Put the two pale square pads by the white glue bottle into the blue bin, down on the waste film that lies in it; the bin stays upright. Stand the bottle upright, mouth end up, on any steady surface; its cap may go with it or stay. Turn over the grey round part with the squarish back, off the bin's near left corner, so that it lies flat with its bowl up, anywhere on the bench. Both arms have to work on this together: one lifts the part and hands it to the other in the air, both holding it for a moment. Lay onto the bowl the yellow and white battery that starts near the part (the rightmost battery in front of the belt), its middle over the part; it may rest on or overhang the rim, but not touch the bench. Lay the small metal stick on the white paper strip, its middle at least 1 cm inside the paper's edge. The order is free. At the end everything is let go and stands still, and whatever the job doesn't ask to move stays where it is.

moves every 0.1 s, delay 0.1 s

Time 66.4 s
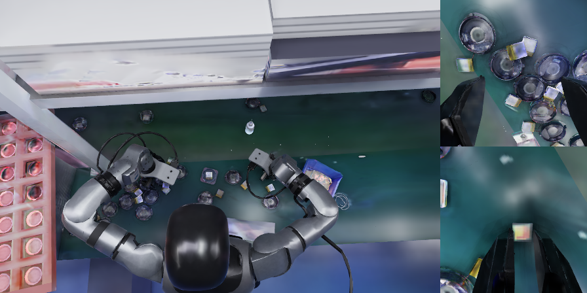C569 R539746324484598513558498582016e565685284 L451724314512599495463500407065e421664279

R499504495498500500505
R499504495
R499504495
R499504495
R499504495
R499504495
R499504495
R499504495
R499504495
R499504495
R499504495
R499504495
R499504495
R501481494
R504459494497500501500
R520449496499502504500
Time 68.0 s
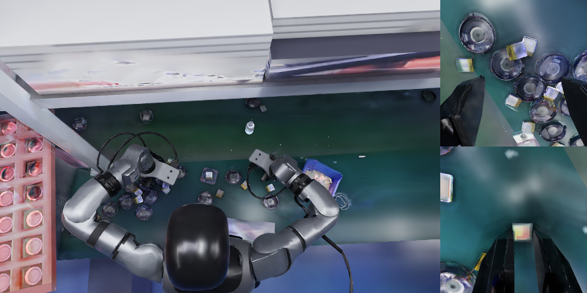C569 R539744322484598510558501582016e566683283 L451724314512599495463500407065e421664279

R535453500501504506500
R540469496500504505500
R536477498500502503500
R538483497500502500500
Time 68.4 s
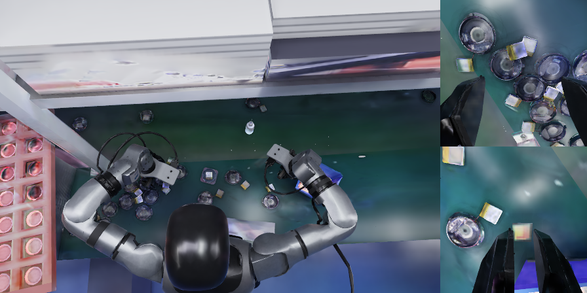C569 R551730320479597508561507579016e571672277 L451724314512599495463500407065e421664279

R526488500
R528491498500502496500
R533491495499502494500
R544489492498503491500
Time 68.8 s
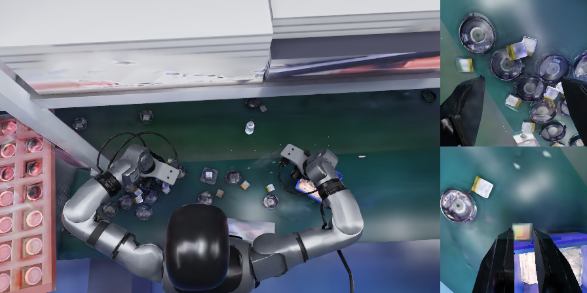C569 R560727318480598506563508577016e572669273 L451724314512599495463500407065e421664279

R531492496499502494500
R531496495498502492500
R536499492497502489500
R543500489497503487500
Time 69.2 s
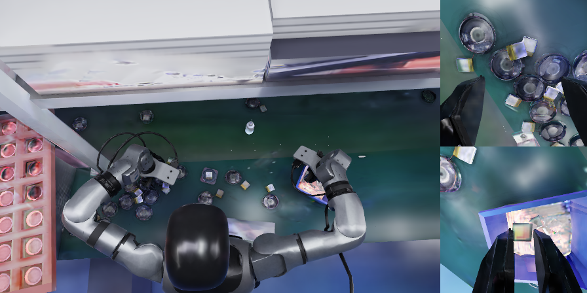C569 R571725315488599502564507576016e573667272 L451724314512599495463500407065e421664279

R534513492498503490500
R523526496500502493500
R516533500501501495500
R511524502502501496500
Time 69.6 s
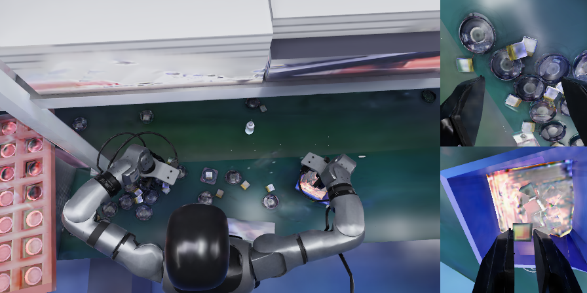C569 R580735311498600497566504575016e573670272 L451724314512599495463500407065e421664279

R508515504502501497500
R507507503502502498500
R506504503
R506500502502501498517
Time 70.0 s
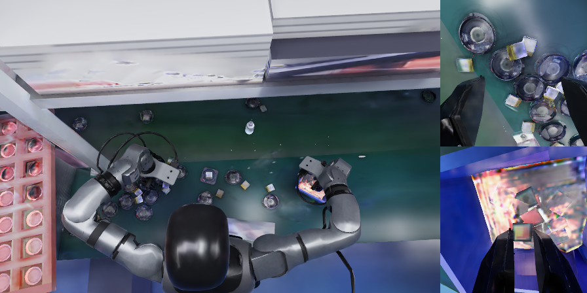C569 R581740311498600497566503575016e573673273 L451724314512599495463500407065e421664279

R505498502502501498517
R505497502502501498511
R505496502e501502497
R506496502
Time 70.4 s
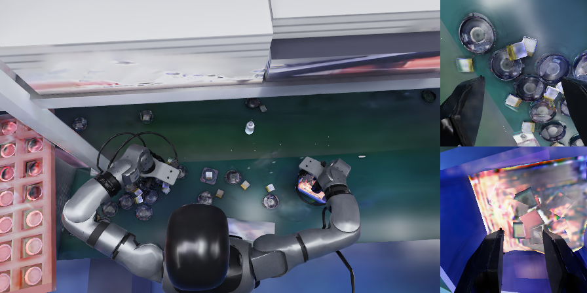C569 R581740311499600497566503575032e573673273 L451724314512599495463500407065e421664279

R505495504
R501496505
R502476501
R502454499
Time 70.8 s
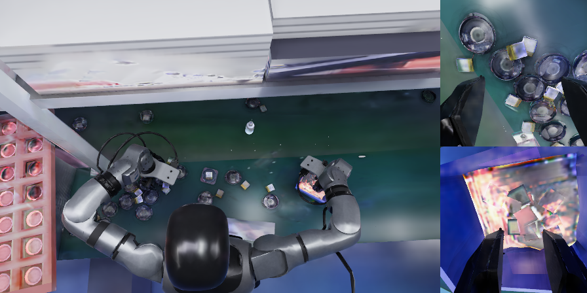C569 R582737312500600499567501574033e573671272 L451724314512599495463500407065e421664279

R499439500
R497440498
R498463498
R499485498
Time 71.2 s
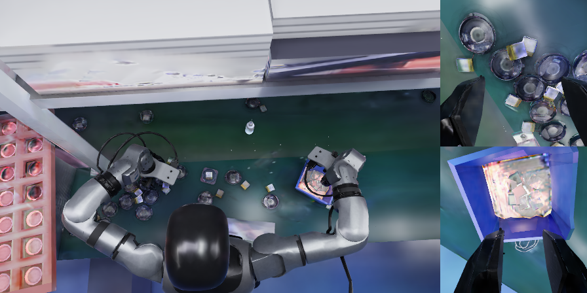C569 R583718313500600500567500574033e573665269 L451724314512599495463500407065e421664279

R499499498
hold
hold
hold
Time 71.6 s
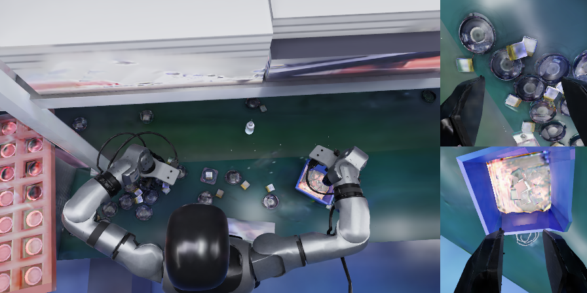C569 R582716312500600499567500575033e573664269 L451724314512599495463500407065e421664279

hold
hold
hold
hold
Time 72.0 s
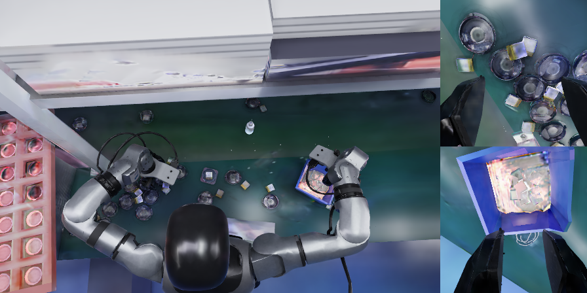C569 R582716312500600499567500575033e573664269 L451724314512599495463500407065e421664279

hold
hold
hold
hold
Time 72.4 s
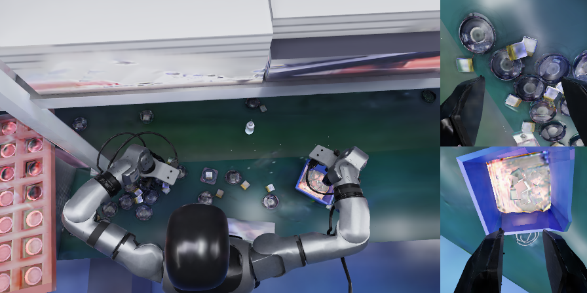C569 R582716312500600499567500575033e573664269 L451724314512599495463500407065e421664279

hold
hold
hold
hold
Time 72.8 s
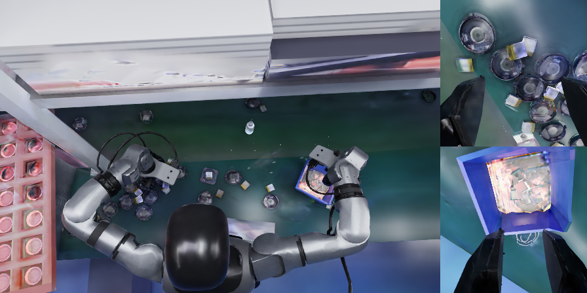C569 R582716312500600499567500575033e573664269 L451724314512599495463500407065e421664279

done
